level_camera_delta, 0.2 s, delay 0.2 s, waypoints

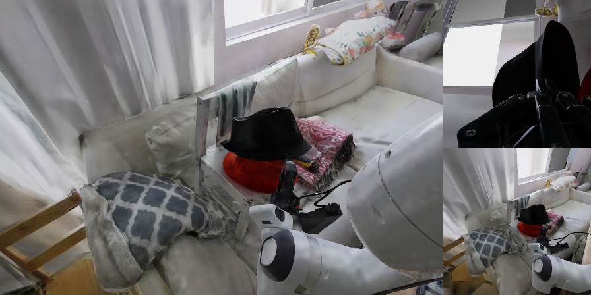R 157 453 426, 26 -19 95, -6 98 21, 1. Camera 847, -4 68 73, 100 6 0

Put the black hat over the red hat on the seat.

R502500498501500499499
